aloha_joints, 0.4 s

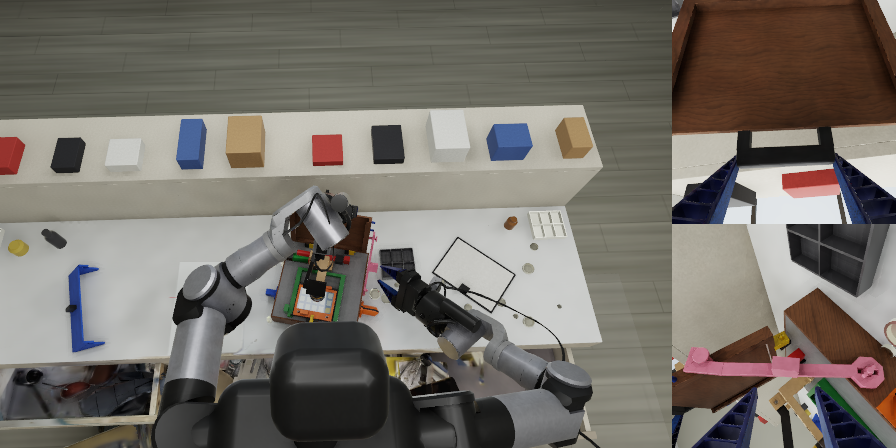R joints -17 -70 52 -105 -62 -9 20, 406 -180 117, 71 54 -45, -59 13 -79, 46. L joints -82 18 -42 -73 38 88 -136, 549 -42 273, 49 -9 -87, 22 98 2, 76. Camera -1 -26 1341, 42 -2 -91, -4 -100 1
[-1.428, 0.310, -0.736, -1.267, 0.668, 1.536, -2.378, 0.74, -0.295, -1.215, 0.899, -1.833, -1.085, -0.165, 0.349, 0.45]

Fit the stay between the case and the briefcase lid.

[-1.445, 0.296, -0.737, -1.199, 0.666, 1.502, -2.354, 0.70, -0.295, -1.215, 0.899, -1.833, -1.085, -0.165, 0.349, 0.45]
